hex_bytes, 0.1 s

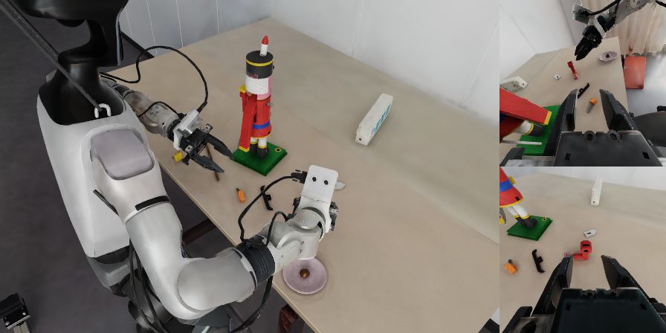R 136 556 487, 31 50 81, 93 0 -36, 43. L -53 528 575, 83 28 -48, -55 29 -78, 33. Camera 624, 0 69 73, 100 0 0

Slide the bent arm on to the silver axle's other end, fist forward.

8047FF839800800800732800800800800800800945
